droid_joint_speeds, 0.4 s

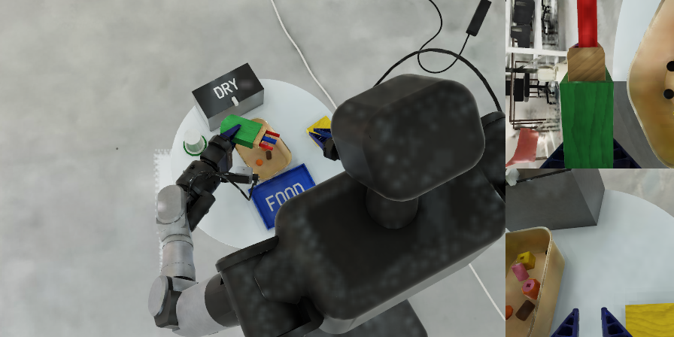R joints -1 -47 57 -107 59 28 24, 311 -120 91, 80 38 -47, 25 -91 -32, 18. L joints -14 32 -30 -71 -48 -38 104, 396 61 123, 44 -85 -30, -30 17 -94, 24. Camera -32 246 1377, 25 -13 -96, -47 -89 0

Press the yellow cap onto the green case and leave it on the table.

[-0.20, 0.02, 0.22, -0.18, -0.77, 0.78, -0.86, 0.82, 0.00, 0.00, 0.00, 0.00, 0.00, 0.00, 0.00, 1.00]
